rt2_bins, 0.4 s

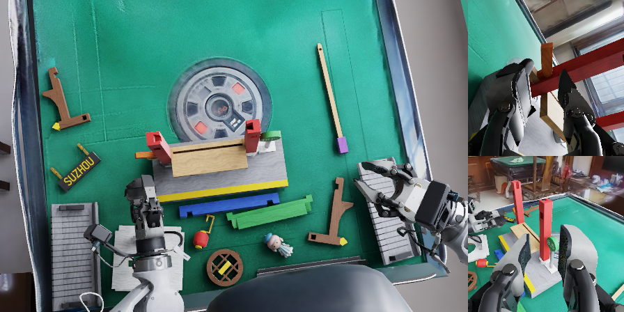R 307 -195 300, 57 82 7, 82 -58 4, 28. L 366 196 126, 100 1 4, -3 -44 90, 22. Camera 216 33 1147, 17 -2 -98, -13 -99 0

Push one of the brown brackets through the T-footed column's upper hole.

0 128 127 127 113 124 143 195 114 131 131 145 122 113 199
